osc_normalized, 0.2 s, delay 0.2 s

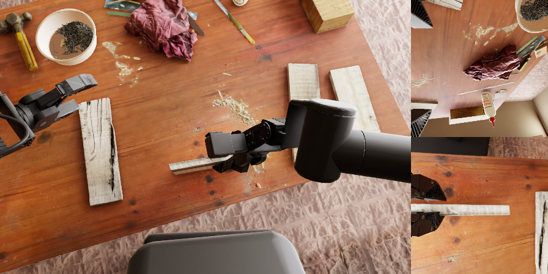R 311 -19 70, -7 47 -88, 98 18 2, 17. L 445 267 201, 61 -54 -58, 18 -62 76, 108. Camera 150 -1 868, 27 2 -96, 0 -100 -2

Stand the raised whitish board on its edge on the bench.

[0.007, 0.001, 0.010, 0.000, 0.000, 0.000, 1.00, 0.000, 0.000, 0.000, 0.000, 0.000, 0.000, -1.00]
